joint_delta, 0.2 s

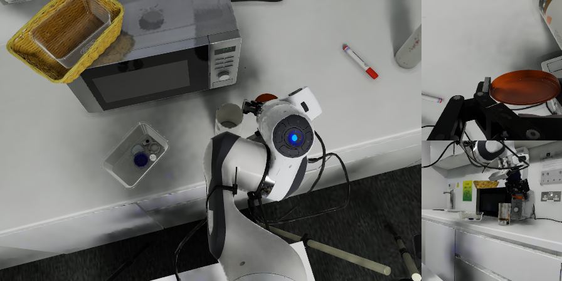R joints -12 -21 -15 -145 4 155 -5, 487 -234 156, 50 -13 -85, 41 91 10, 77. Camera 140 -8 1050, 31 -7 -95, -22 -97 0

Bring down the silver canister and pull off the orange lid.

R456565508565453477547484
